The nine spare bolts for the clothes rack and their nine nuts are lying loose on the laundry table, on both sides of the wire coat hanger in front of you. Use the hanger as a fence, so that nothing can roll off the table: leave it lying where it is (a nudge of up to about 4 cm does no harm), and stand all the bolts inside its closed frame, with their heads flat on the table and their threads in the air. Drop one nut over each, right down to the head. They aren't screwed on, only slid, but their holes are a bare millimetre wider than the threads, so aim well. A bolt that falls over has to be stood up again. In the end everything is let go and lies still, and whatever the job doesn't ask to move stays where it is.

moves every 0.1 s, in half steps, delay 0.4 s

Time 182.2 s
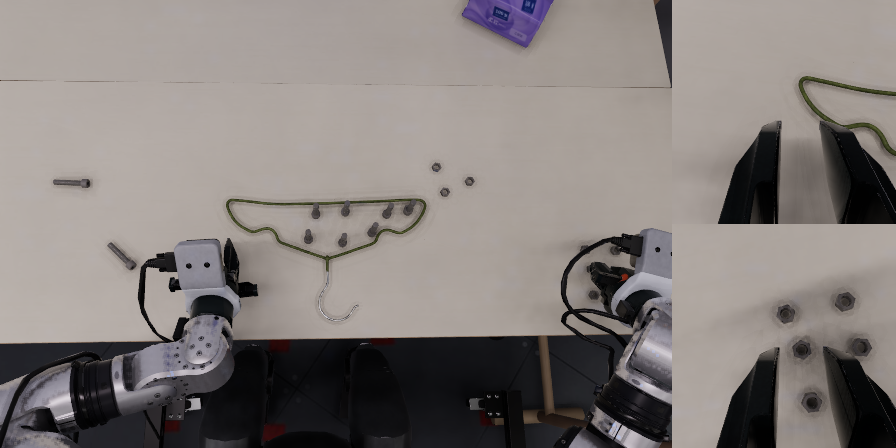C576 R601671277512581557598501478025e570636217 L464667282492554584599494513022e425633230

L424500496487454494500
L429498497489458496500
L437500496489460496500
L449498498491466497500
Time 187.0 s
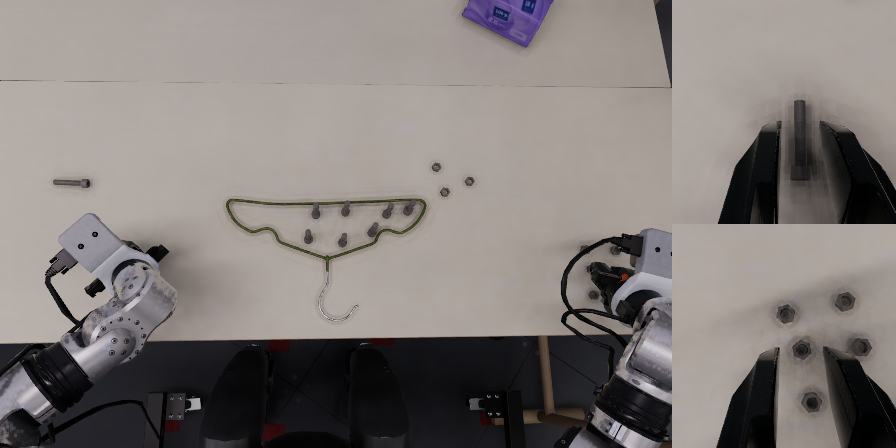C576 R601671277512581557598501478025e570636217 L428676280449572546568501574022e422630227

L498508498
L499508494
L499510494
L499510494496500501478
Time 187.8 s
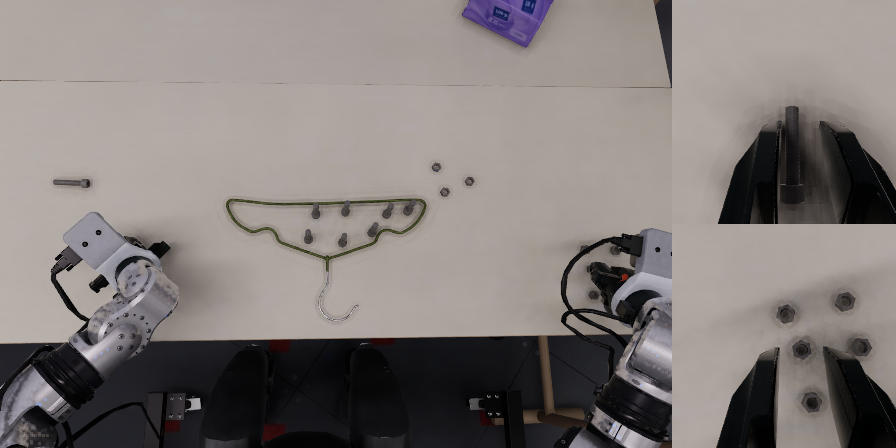C576 R601671277512581557598501478025e570636217 L428679283449571549568498573016e424634226

L496508490494498501494
L496484490
L496462488
L501462496
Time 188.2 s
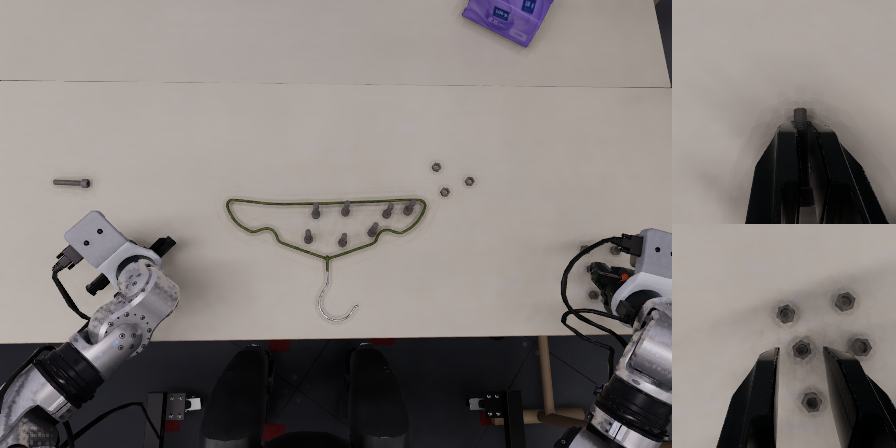C576 R601671277512581557598501478025e570636217 L428679283450571550568498573007e424634226

L505476503
L503492504
L501494504
L501494504
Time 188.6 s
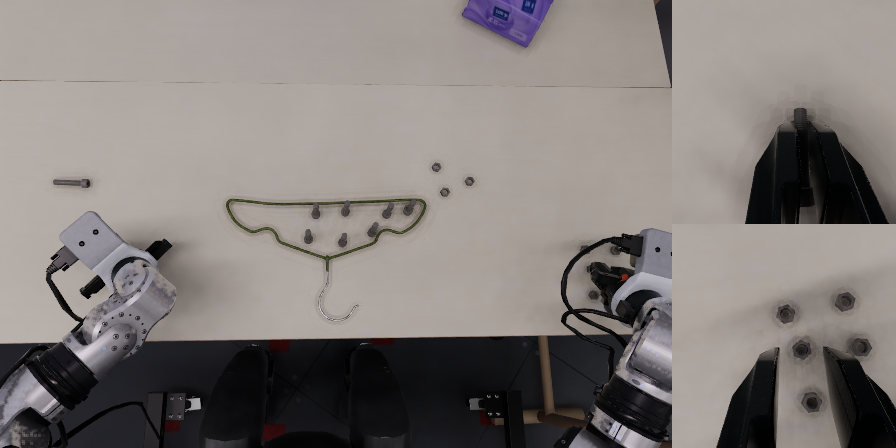C576 R601671277512581557598501478025e570636217 L427676281448572546568502573007e423632226

L501494504
L501494504
L501494504
L501494504
L501496504
L500496502
L500498502
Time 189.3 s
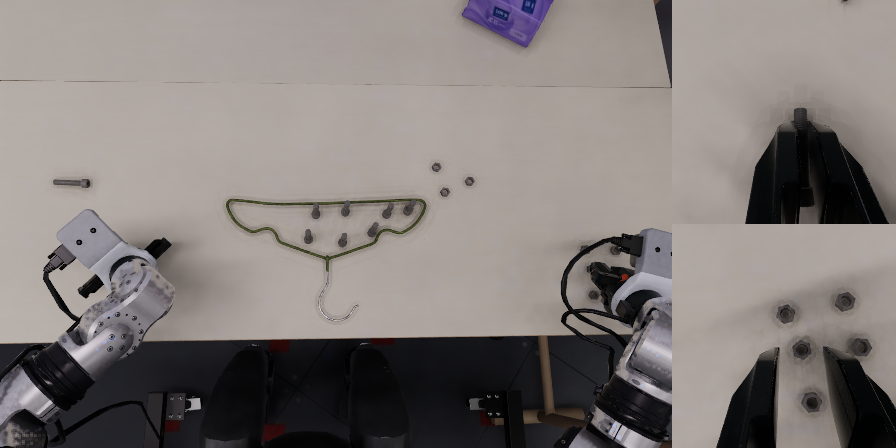C576 R601671277512581557598501478025e570636217 L428675281449572546568501573007e422631226

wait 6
L498492500502510500494
L497484496502518500494
L496480490500532498494
L500482488498542498494
L500486486500546498494e473446458
L504490487499548496494e481450456
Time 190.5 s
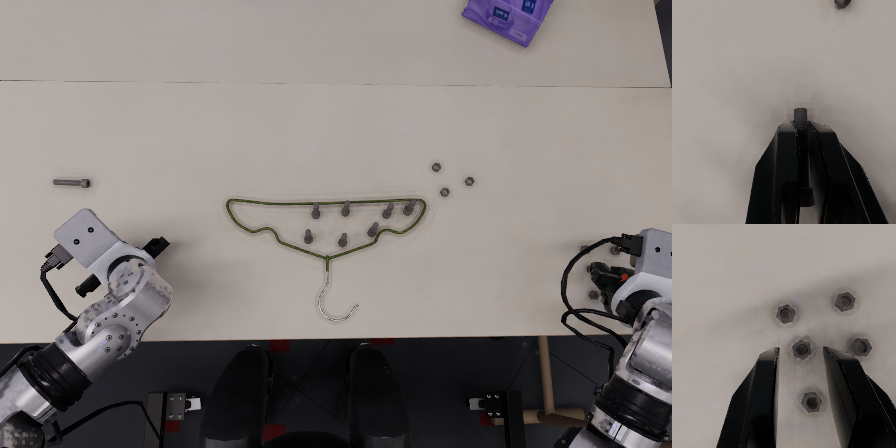C576 R601671277512581557598501478025e570636217 L427674281450572548570500572007e421630225

L503492491501548496494
L498486498504548499494
L499490496504548499494
L499492494504548499494
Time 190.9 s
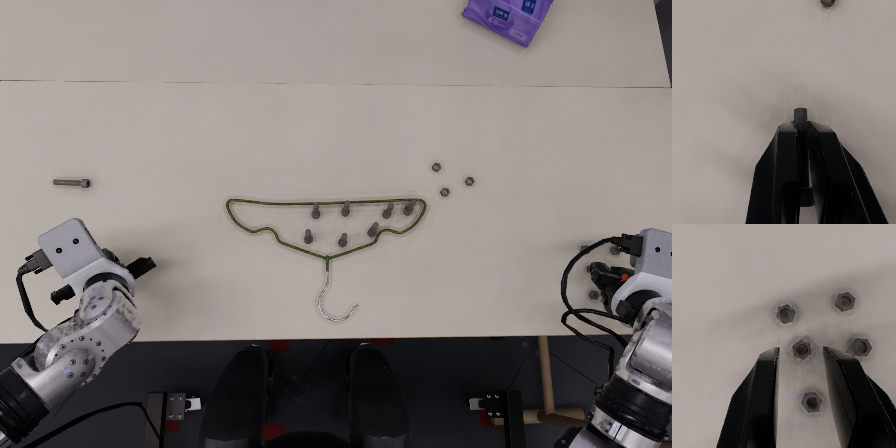C576 R601671277512581557598501478025e570636217 L425672277462573557584501554007e416620219

L495490497506546499494e499458480
L492486499506546499494e500470476
L489490498506546499494
L487494496504548501494
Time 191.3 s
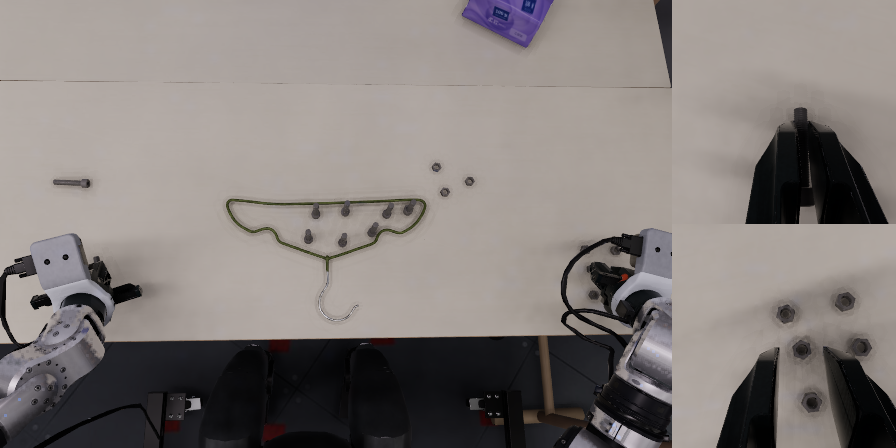C576 R601671277512581557598501478025e570636217 L424672274481574564596500527007e414610214

L487502494504546501494
L484512486500544502494
L483516482500544502494
L479522473496544503494
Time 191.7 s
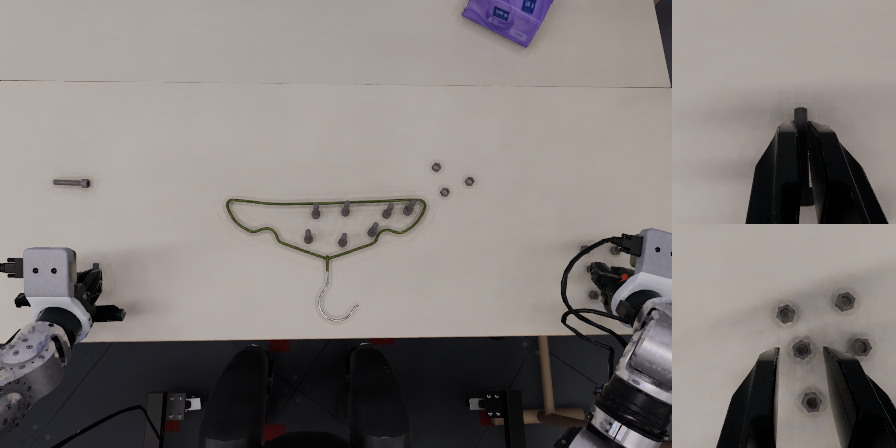C576 R601671277512581557598501478025e570636217 L424671272502573568600498499007e414604211

L482522475498538502494
L480524475496532503494
L482526477496520503494
L482526479494514503494
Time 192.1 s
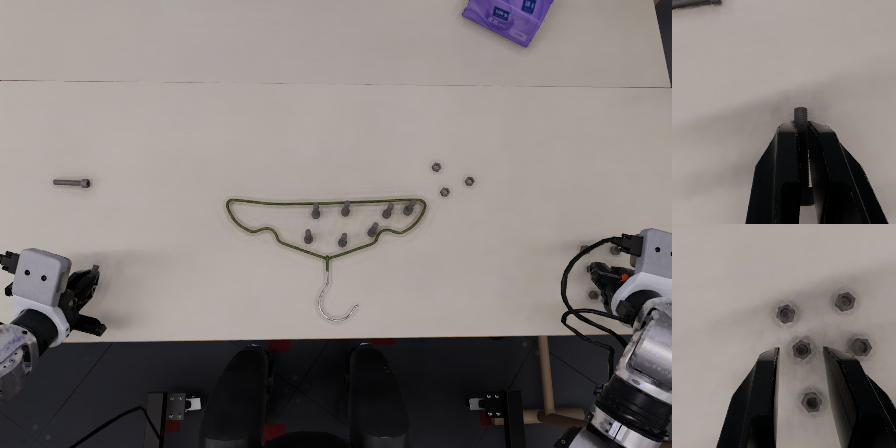C576 R601671277512581557598501478025e570636217 L423671272523571566595497470007e414604210

L487526482494506503494
L488526486
L488528486494496503494
L488522488494496503494
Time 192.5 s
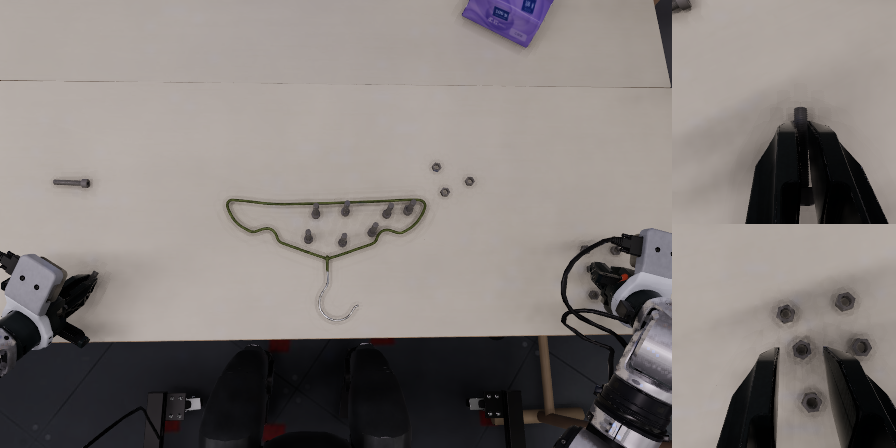C576 R601671277512581557598501478025e570636217 L422674270535570562588498452007e414607210

L488520488494496503494
L488520490
L488518490
L488514490
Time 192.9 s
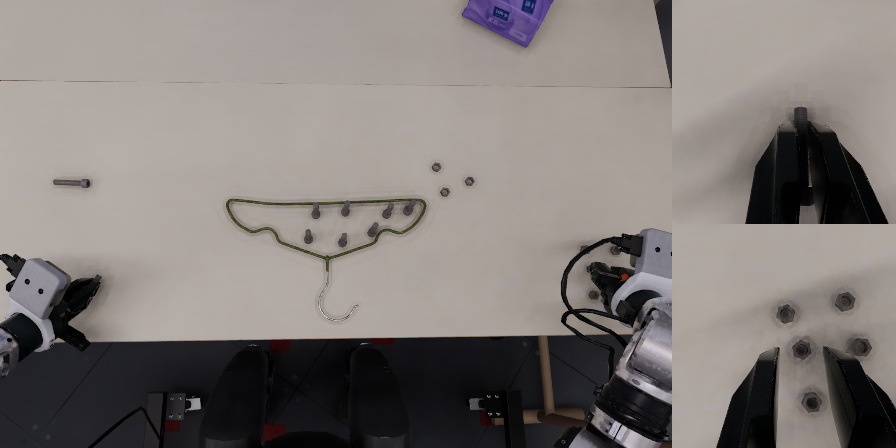C576 R601671277512581557598501478025e570636217 L422676270537571561586498449007e414610210

L488510490
L489508492
L489508492
L489508492
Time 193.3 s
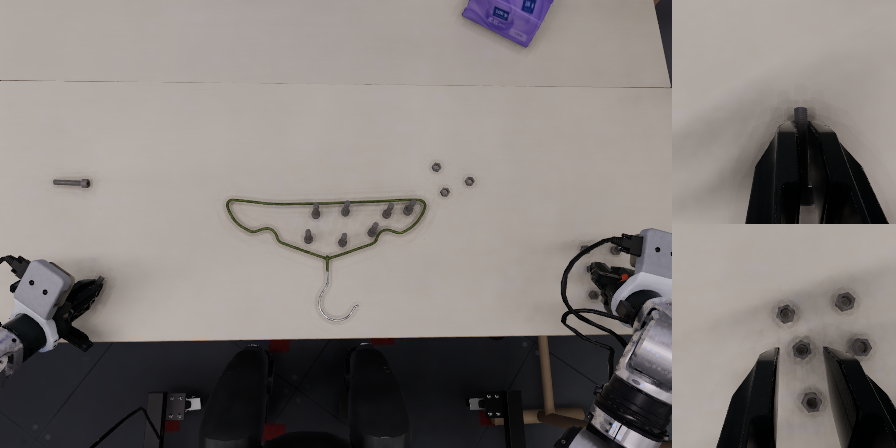C576 R601671277512581557598501478025e570636217 L422678269537571560586498449007e414612210

L491508491
L491506491
L493506493
L493506493
L493504493
L493504495
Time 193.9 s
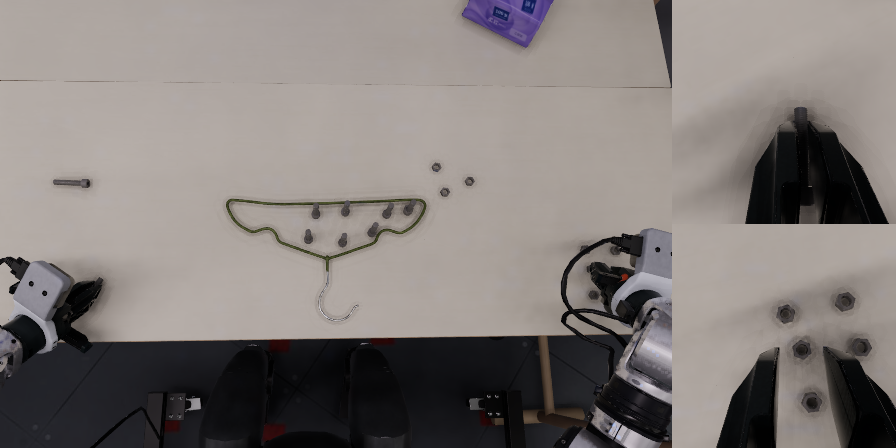C576 R601671277512581557598501478025e570636217 L422679269536571560586498450007e414612210

L493504495
L493504495
L493504495
L493504495
L495504495
L497504496
L497502496
L497502496
hold
L498502498500500500515
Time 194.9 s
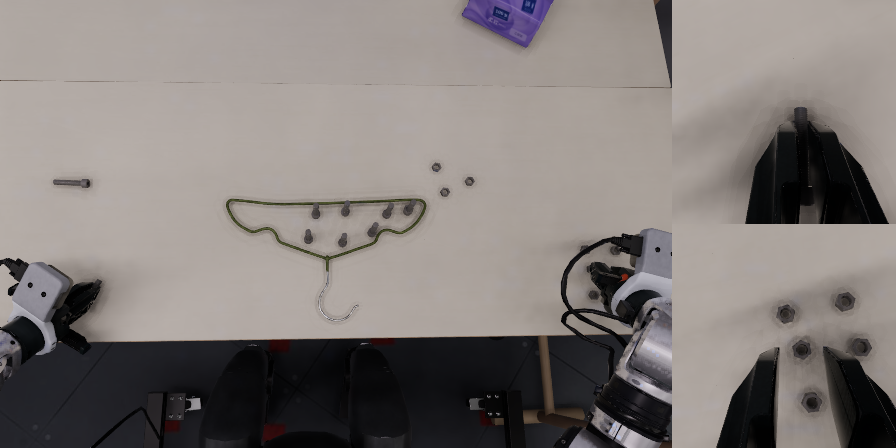C576 R601671277512581557598501478025e570636217 L421679268535572560587498450007e414612210

L498502498500500500515
L498502498500500500512
hold
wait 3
L502478498
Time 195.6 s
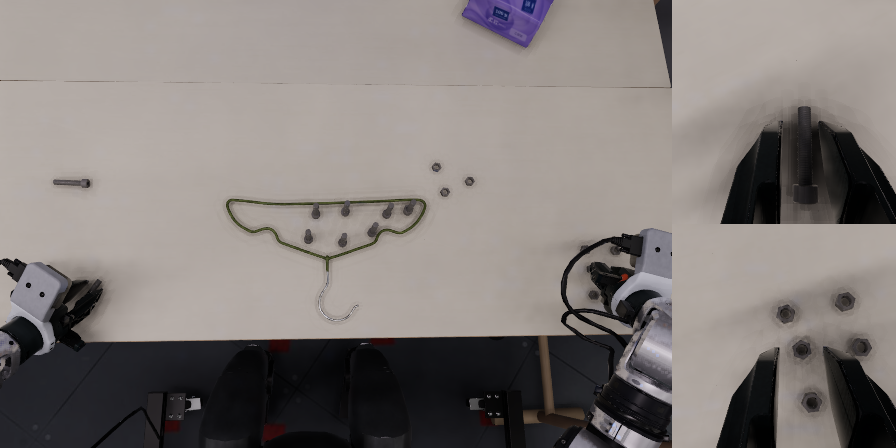C576 R601671277512581557598501478025e570636217 L421679269535572560587499451020e414611209

L502454498
L505448505498502498500
L512454522501506494500
L509466521493510493500
L505478507481514497500
L499484504472518501500
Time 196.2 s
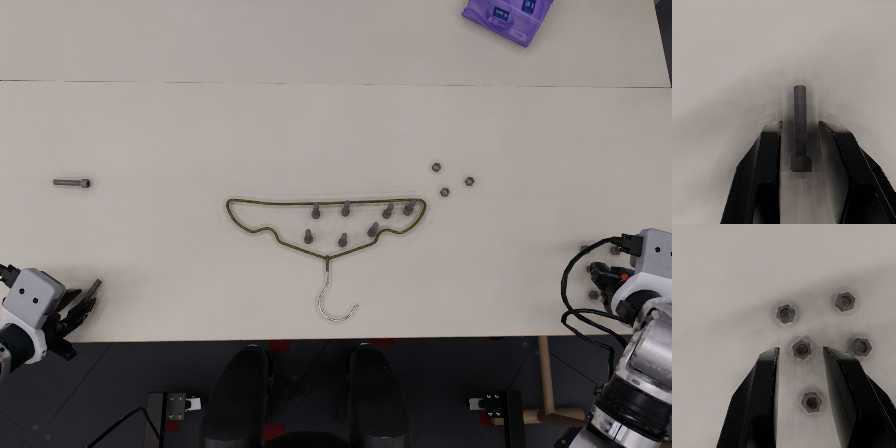C576 R601671277512581557598501478025e570636217 L419677265534575556587498450020e414607210

L498486502465520499500
L493496495460520502500
L487510480454520505500
L483518468449520510500
